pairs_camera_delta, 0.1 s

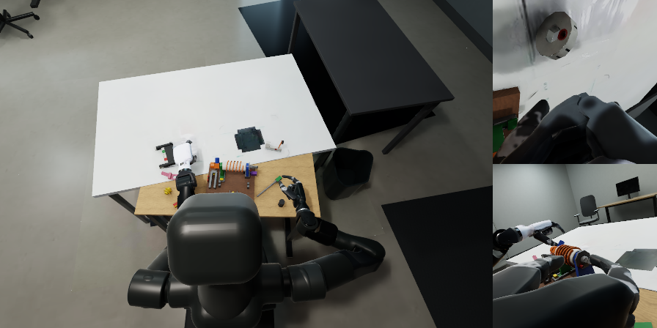R 152 67 1056, -79 -59 15, 54 -57 62, 27, tips -22 106 164, -24 154 181, -27 98 112, -46 102 113, -63 103 107. L -256 -66 1187, 44 -19 88, -26 -96 -7, 61, tips 47 98 160, 49 179 162, 42 111 102, 62 113 95, 77 117 89. Camera 1125, 2 -47 -88

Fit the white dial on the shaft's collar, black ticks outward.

R: position x=+13 y=-1 z=+0 rotation rx=+5.0 ry=+7.3 rz=-2.9 grip=+6 thumb thumb_x=+0 thumb_y=+1 thumb_z=+0 index index_x=+0 index_y=+0 index_z=+0 | L: position x=-30 y=+17 z=+23 rotation rx=+2.3 ry=+3.1 rz=-12.7 grip=+6 thumb thumb_x=+0 thumb_y=+0 thumb_z=+0 index index_x=+0 index_y=+0 index_z=+0 ring ring_x=+0 ring_y=+0 ring_z=+0
